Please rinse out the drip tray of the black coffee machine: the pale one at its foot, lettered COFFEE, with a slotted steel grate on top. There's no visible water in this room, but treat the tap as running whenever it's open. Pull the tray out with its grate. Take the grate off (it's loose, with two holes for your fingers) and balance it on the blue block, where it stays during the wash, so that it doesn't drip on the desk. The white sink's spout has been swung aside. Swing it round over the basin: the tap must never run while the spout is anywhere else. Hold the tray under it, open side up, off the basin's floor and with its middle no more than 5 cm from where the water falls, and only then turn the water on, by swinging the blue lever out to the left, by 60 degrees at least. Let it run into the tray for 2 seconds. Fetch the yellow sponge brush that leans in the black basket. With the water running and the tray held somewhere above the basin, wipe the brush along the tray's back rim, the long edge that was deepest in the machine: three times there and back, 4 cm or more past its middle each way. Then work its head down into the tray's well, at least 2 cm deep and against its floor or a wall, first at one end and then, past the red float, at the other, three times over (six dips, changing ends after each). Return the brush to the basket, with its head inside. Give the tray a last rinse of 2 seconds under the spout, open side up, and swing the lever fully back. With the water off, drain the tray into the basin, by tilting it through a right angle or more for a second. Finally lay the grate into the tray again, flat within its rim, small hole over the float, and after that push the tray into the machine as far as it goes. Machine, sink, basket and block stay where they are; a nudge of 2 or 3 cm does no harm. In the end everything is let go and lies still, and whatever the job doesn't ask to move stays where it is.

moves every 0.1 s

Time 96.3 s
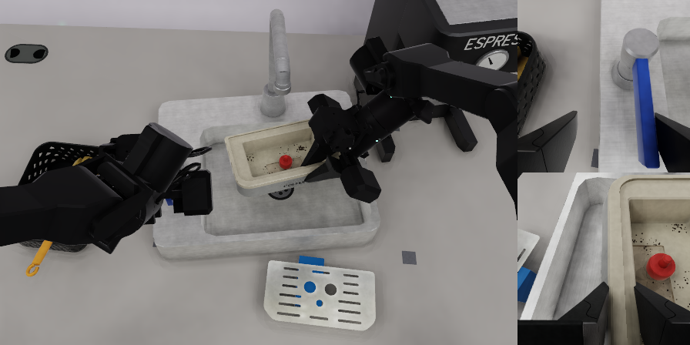C558 R516654342433572480475504597021 L456651336498580560600500503060

L478504498500514500500
L475501502500518500500
L475501505500519501500
L477501511500520500500
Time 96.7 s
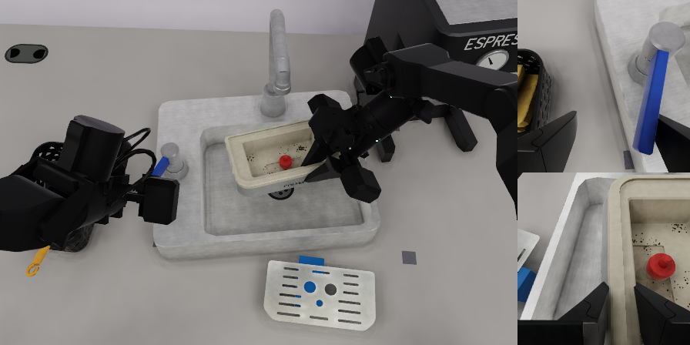C558 R516654342433572480475504597021 L447651337513580559598499479061

L478500515500520500500
L481499520500519500500
L485499522500519501500
L489496519500515500500
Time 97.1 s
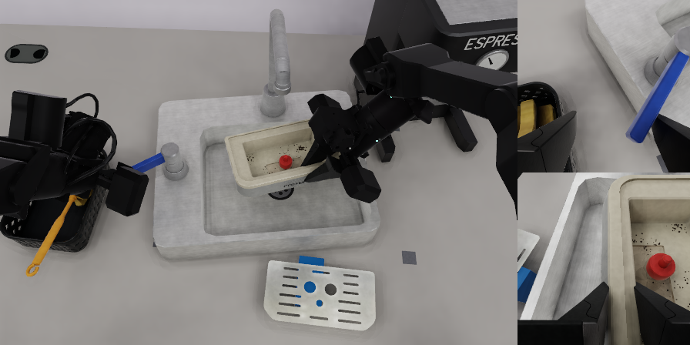C558 R516654342433572480475504597021 L440651345528580553589499454061

L493494516500512500500
L494485504501504500500
L494477492501499500500
L487481480499492500500
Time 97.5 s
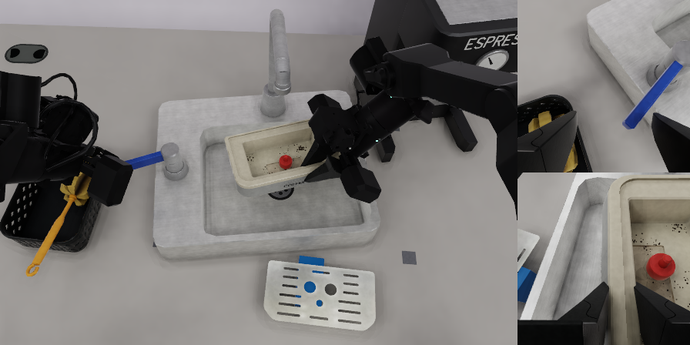C558 R516654342433572480475504597021 L437645345531579552587499450061

L481489473498488501500
L481495476499489501500
L481501477499489501500
L480506474499488500500
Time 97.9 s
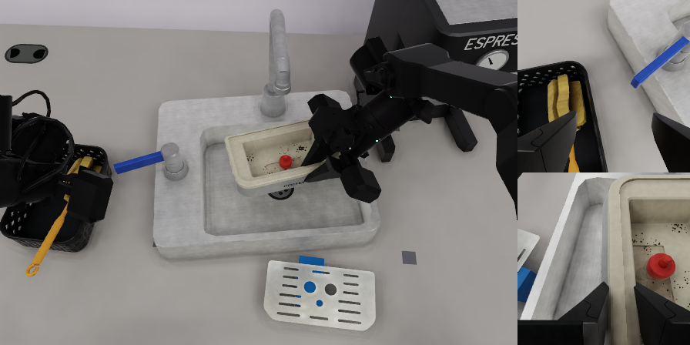C558 R516654342433572480475504597021 L429643335521581555593500464061

L477509472498487500500
L486505484499493500500
L490506487499494500500
L489508486499493500500
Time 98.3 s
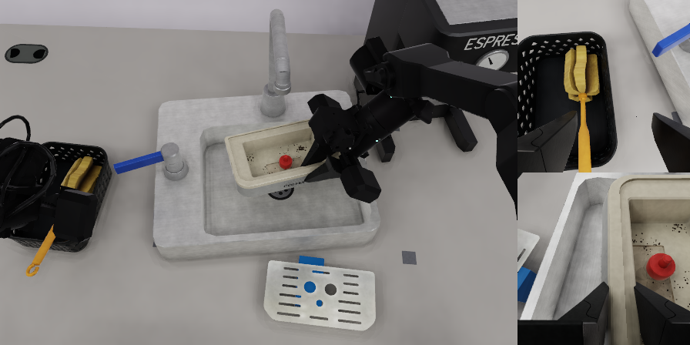C558 R516654342433572480475504597021 L423646328515582556597499476061

L488510484499493500500
L490508488499495501500
L493506491500496500500
L494504493500497500500
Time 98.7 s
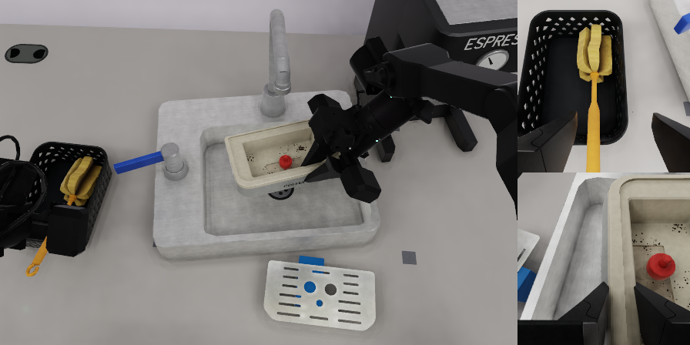C558 R516654342433572480475504597021 L419649323510582556599499483061

L494504493499497500500
L495503495
L497504495500498500500
L497503496
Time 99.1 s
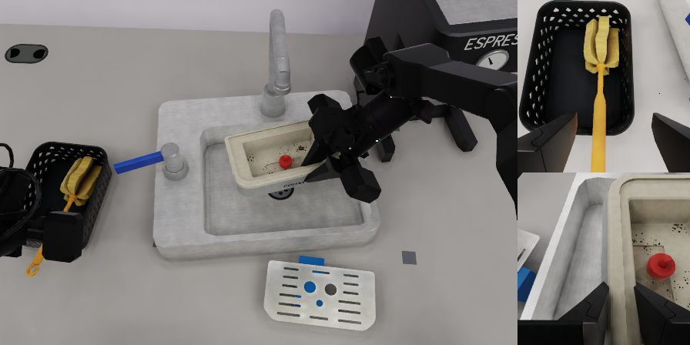C558 R516654342433572480475504597021 L418650321509582556599499486061

L496503496500498501500
L496503495499497501500
L498502497
hold
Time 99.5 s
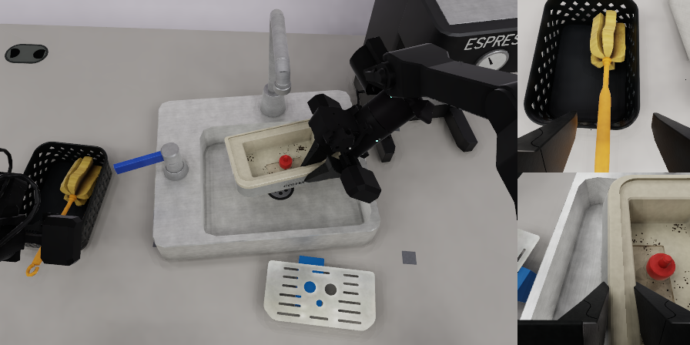C558 R516654342433572480475504597021 L416651320506583556599500489061

hold
hold
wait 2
L499507503501501500470
L497514506500502499470
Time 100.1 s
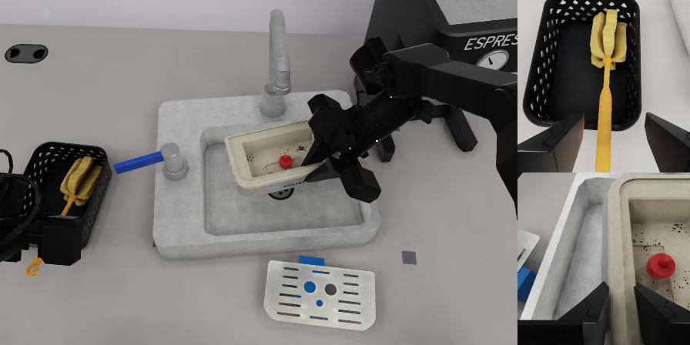C558 R516654342433572480475504597021 L416653321506583556599500489042

L497520509500503500480
L498522510
L499520508500502500500
L499515508
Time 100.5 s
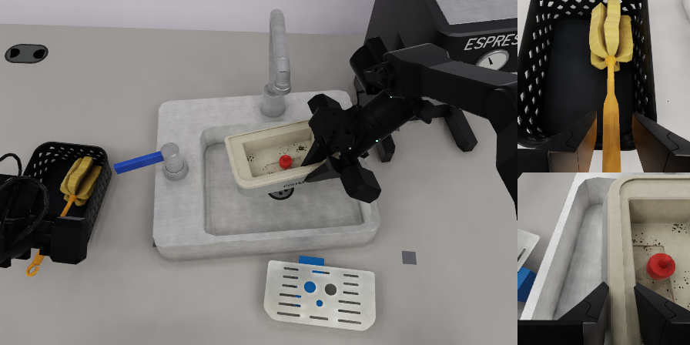C558 R516654342433572480475504597021 L415660325508582556599500486031

L500512507
L501510505
L500507504
L500506504
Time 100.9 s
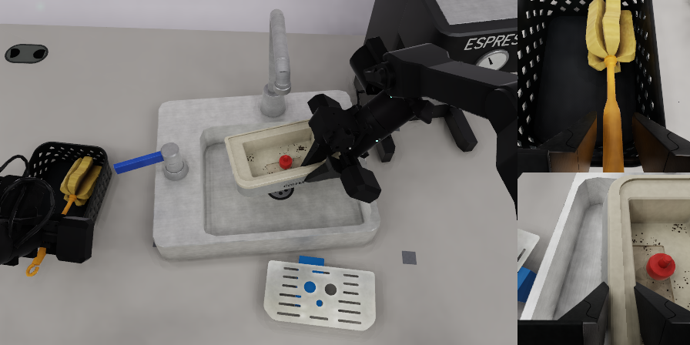C558 R516654342433572480475504597021 L416664327509582556599499485031

L500505502
L501504502
L500504503
L500505503
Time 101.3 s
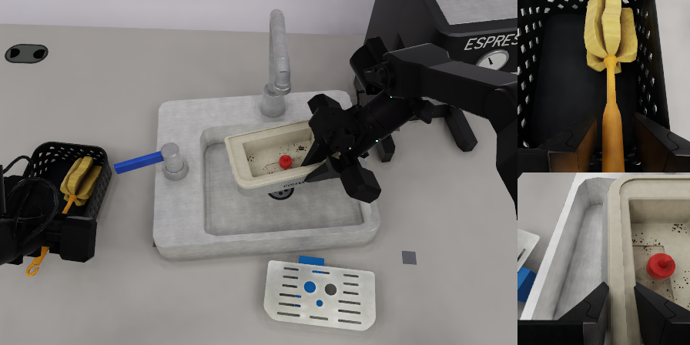C558 R516654342433572480475504597021 L416666328509583556599499485031

L500504503
L500503501
hold
hold
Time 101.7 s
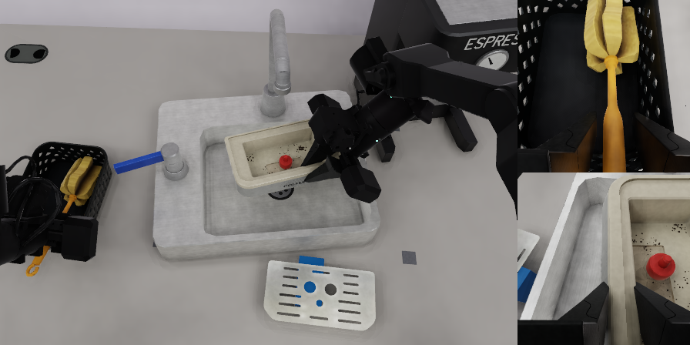C558 R516654342433572480475504597021 L416667328509582556599500485031

hold
L500500500500500500476
L500500500500500500476
L500500500500500500487
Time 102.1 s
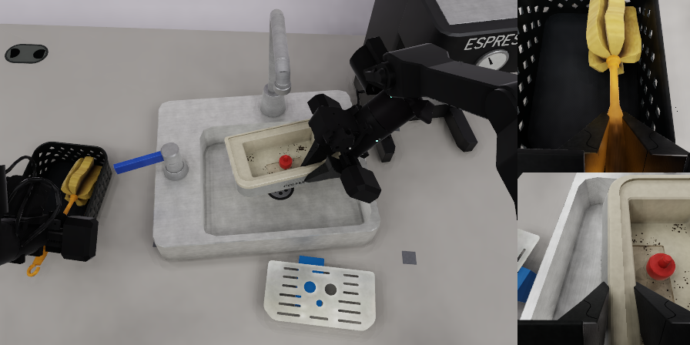C558 R516654342433572480475504597021 L416667328509582556599500485012

L500500500500500500495
L500500500500500500495
hold
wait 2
L500497500
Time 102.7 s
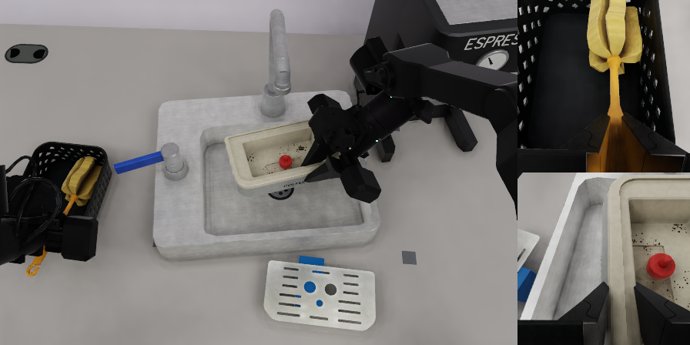C558 R516654342433572480475504597021 L416667328509582556599499485012

L500493500500501501490
L500485500500503502490
L500478501500504502490
L498474501501508504490
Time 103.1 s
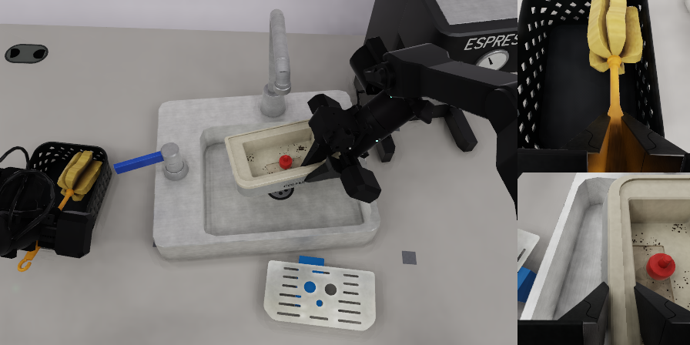C558 R516654342433572480475504597021 L415660328509583555598502481011

L496472502501510506490
L493473504501514508490
L491476505501516509490
L489478506502517509490
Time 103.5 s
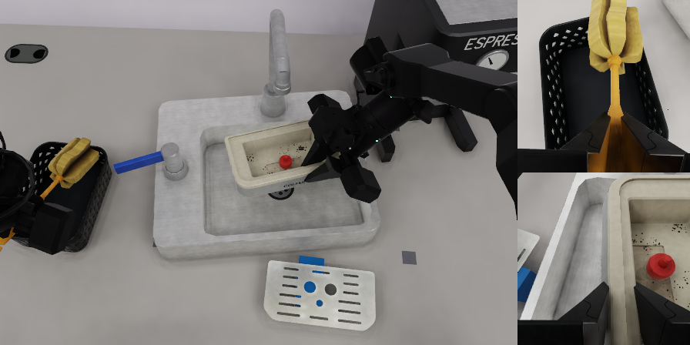C558 R516654342433572480475504597021 L412650330510583555592513463011

L489480506501518510490
L491480506501518510490
L493480507502518510490
L497481507502518510490
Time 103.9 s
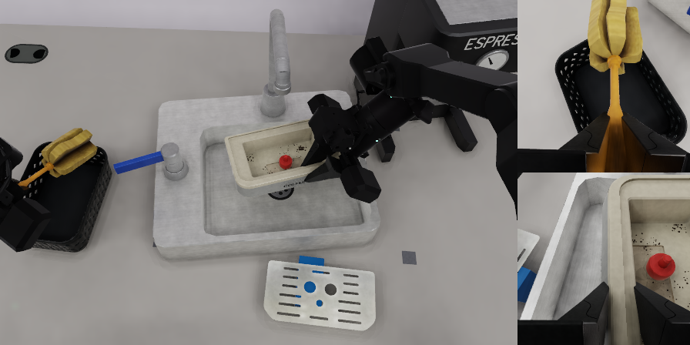C558 R516654342433572480475504597021 L409642332513583554578526442012

L501482509502518510490
L504482509502518510490
L505482509502518510490
L506482509502519510490
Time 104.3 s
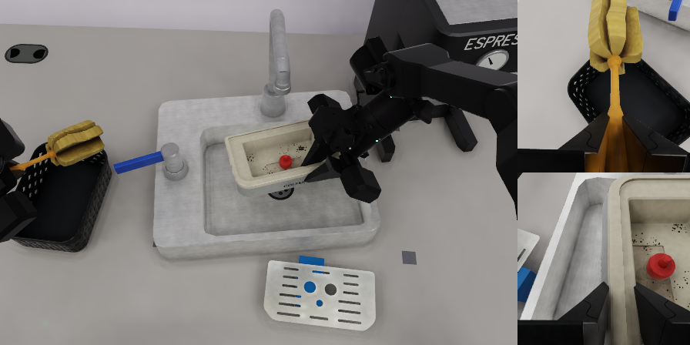C558 R516654342433572480475504597021 L410635336515583553557537426012

L507483509502519510490
L509485510502518510490
L510485510502518509490
L513487511502518509490
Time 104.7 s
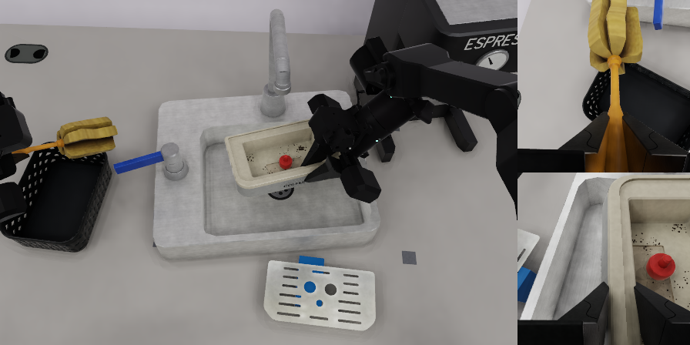C558 R516654342433572480475504597021 L414629340517584552531545416012

R500500500500499500490 L514488511503518509490
L516490511503518510490
R499500500501498500490 L516490511503518510490
R498501499501497500490 L517490511503518509490
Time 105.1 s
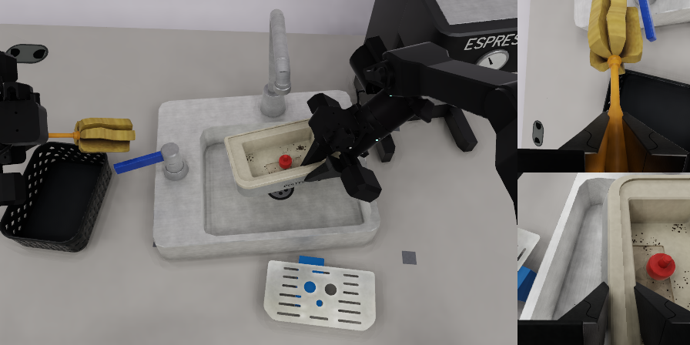C558 R515654342434572480474503596021 L420625344519584550503551414012

R497500500501497500490 L517490511503518509490
R496500499501496500490 L519491511503518510490
R496500498502495501490 L521491510503518510490
R496500498502494501490 L522492510503518509490
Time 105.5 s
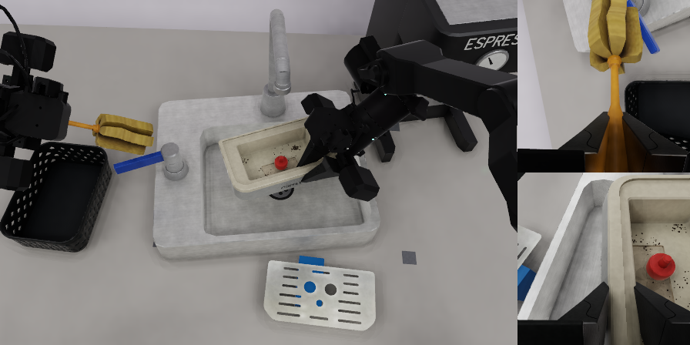C558 R514654342434572477468501595021 L428622348521585549475553419012

R495500498502494501490 L523492510503518509490
R494500497502493501490 L525492509503518509490
R494500497503493501490 L525491509503519509490
R494500498503493500490 L525491510504519509490
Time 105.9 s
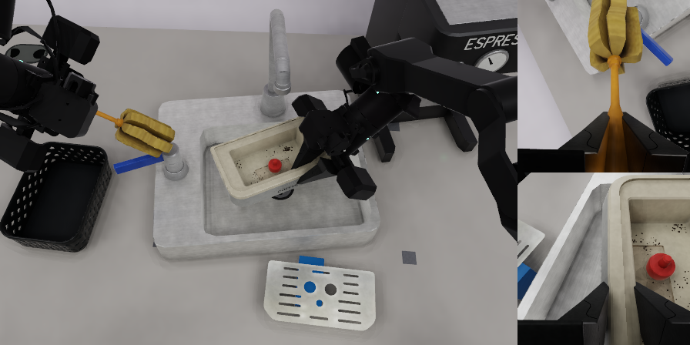C558 R512654341435572474460497592021 L438619352523585547449552431012

R494500498503493501490 L526493509504518509490
R494500498503493501490 L528493508504518509490
R495501497502493501490 L529493507503518509490
R495500497502493501490 L530493506503518509490
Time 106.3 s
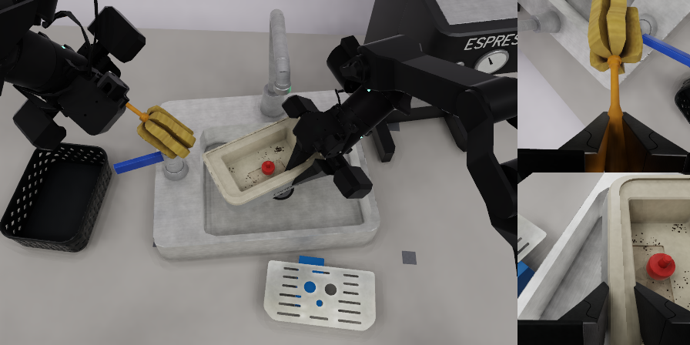C558 R510654341437572471452493588021 L449616355524586545428547449012

R496500498502494500490 L529494505504517508490
R496500499502496500490 L519497504503511505490
R497500499501497500490 L516498503502510504490
R498500498501497500490 L516499503502510505490
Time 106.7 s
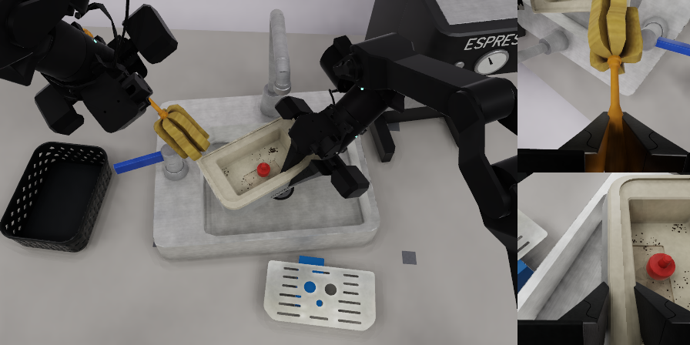C558 R508654340438572469448491585021 L457615356526586545417543464012

R498500498501497501490 L517500502502511505490
L511499502502507503490
R498500499500498500490 L508500502501506503490
L508501501501506503490
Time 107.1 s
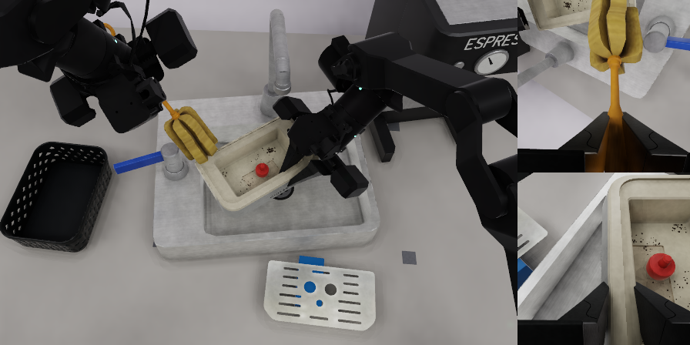C558 R508654340438572468446491584021 L462615357526586544412540474012

R499500500501498500490 L508501501502506502490
L507500501501505502490
R499500499 L506501501501504502490
L503500501
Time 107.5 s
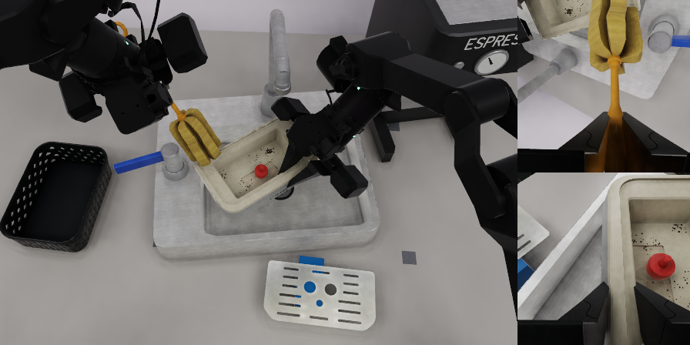C558 R507654340439572468445490583021 L465616357527586543409538481012

R499500499500498500490 L504501501501503501490
R499500499 L505501500500504502490
L504500500501503501490
hold
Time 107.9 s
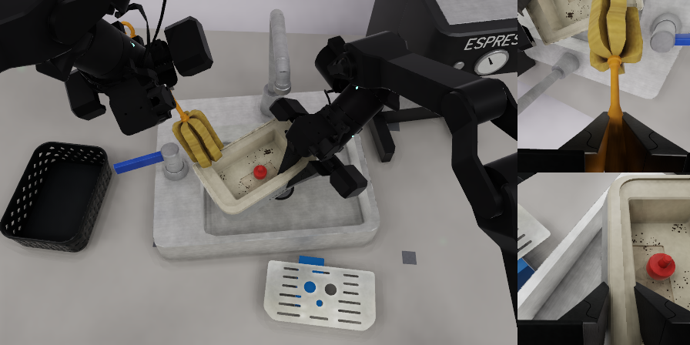C558 R507654339439572467443490582021 L466616357527586543408536485012

hold
hold
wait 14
L501503501
L501504502499499500490
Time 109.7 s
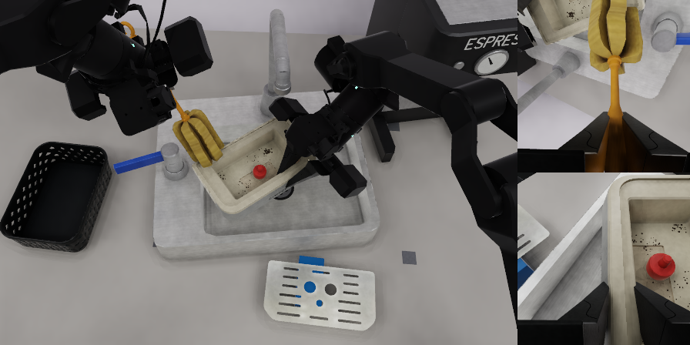C558 R507653339439572467443490582021 L466616357527586543408536485012

L501507502
L500506502
L500506501
L501506500
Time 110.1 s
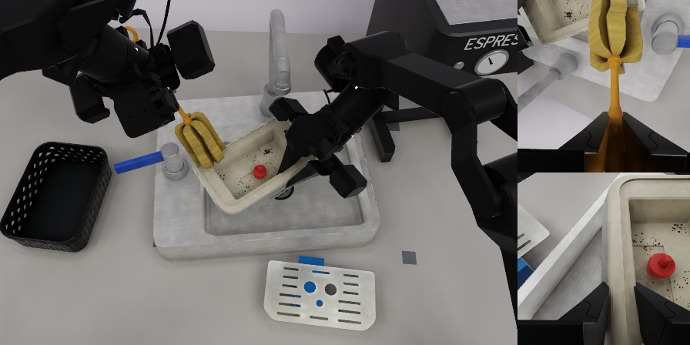C558 R507654340439572467443490582021 L466619358527586543408536484012

L501505501
L500505501
L500503501
hold
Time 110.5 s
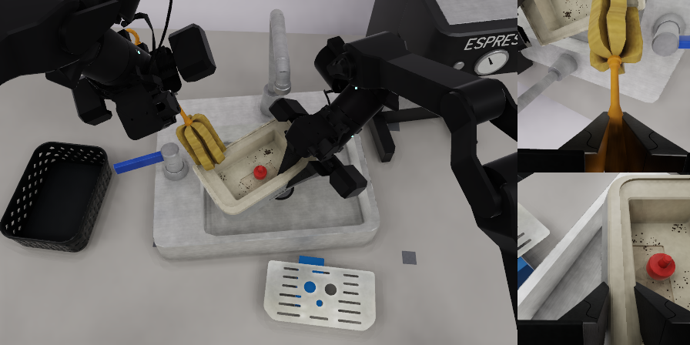C558 R507654339440573467443490582021 L467620358527586543408536484012

hold
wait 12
L510501507
L522500515
L529498520
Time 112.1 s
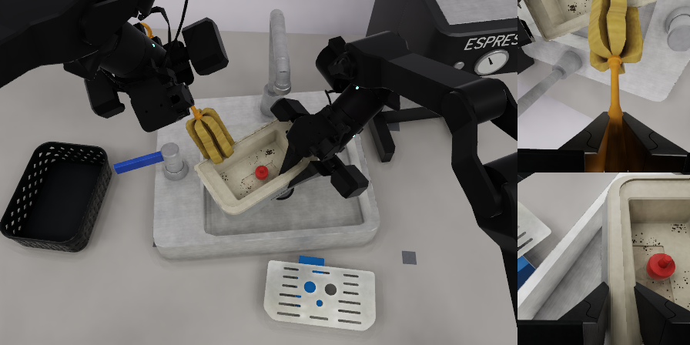C558 R508654339440573466443491582021 L472620362526586543408536484012

L531498520
L531498520
L521498513
L520498514
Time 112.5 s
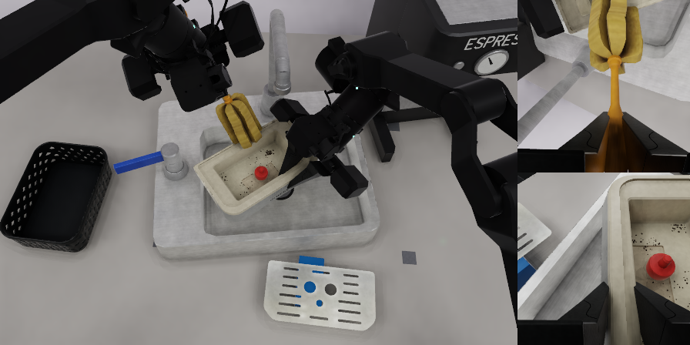C558 R508654339440573466443491582021 L482619369526587543408536484012

L526499518
L526498517
L518499510
L511499507
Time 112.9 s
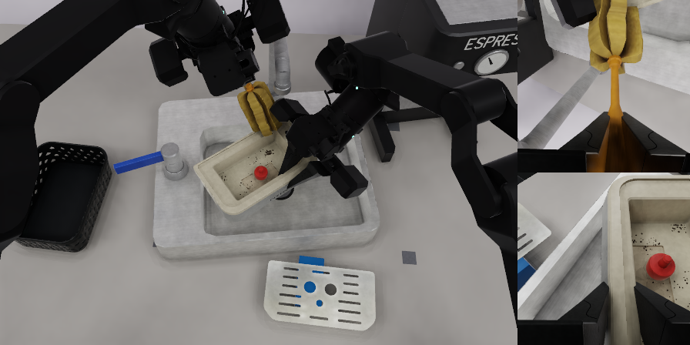C558 R507654339440572466443491582021 L490619374526587543408535484012

L495500496
L481501486
L472502481
L470503479
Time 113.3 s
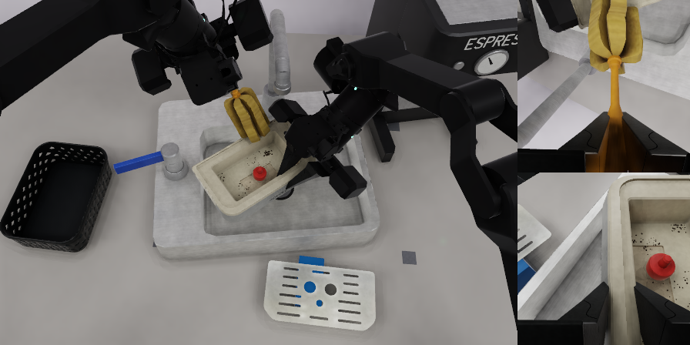C558 R507654339440572466443491582021 L483619369526586543408536483012

L469504478
L480503485
L480503485
L475503481
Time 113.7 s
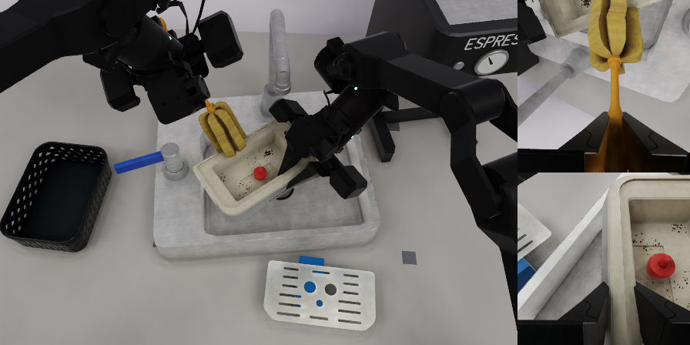C558 R507654339440572466443491582021 L473620363526586543408536483012

L476503481
L483502487
L491501492
L506500503
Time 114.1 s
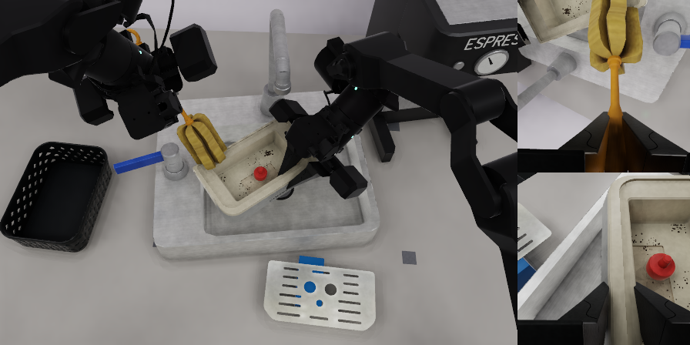C558 R507654339440573466443491582021 L467620359526586543408536483012

L520499513
L529497520
L531498521
L532498521
